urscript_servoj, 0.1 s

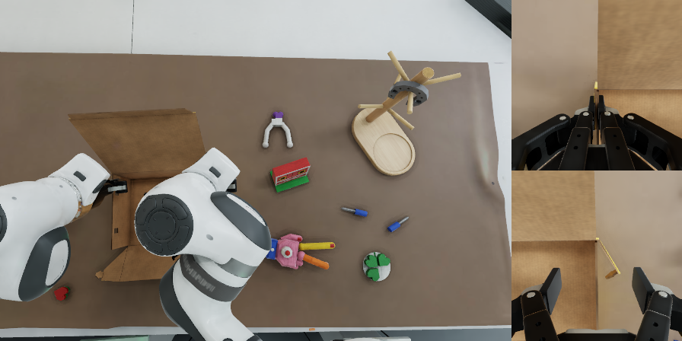R joints 42 27 5 -88 -16 124 51, 534 100 123, 26 2 -97, 5 -100 0, 70. L joints 4 -8 -16 -140 2 148 -14, 528 343 84, 25 2 -97, 7 -100 0, 6. Camera 462 0 751, 15 -2 -99, 1 -100 2
servoj([0.7278, 0.4715, 0.0796, -1.5345, -0.2728, 2.1698, 0.8936]) # right
rq_move(51) # right
servoj([0.0723, -0.1379, -0.2784, -2.4505, 0.0342, 2.5907, -0.2420]) # left
rq_move(237) # left

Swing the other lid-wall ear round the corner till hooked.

servoj([0.7234, 0.4912, 0.0787, -1.5397, -0.2748, 2.1947, 0.8903]) # right
servoj([0.0708, -0.1379, -0.2778, -2.4505, 0.0342, 2.5906, -0.2425]) # left
rq_move(255) # left
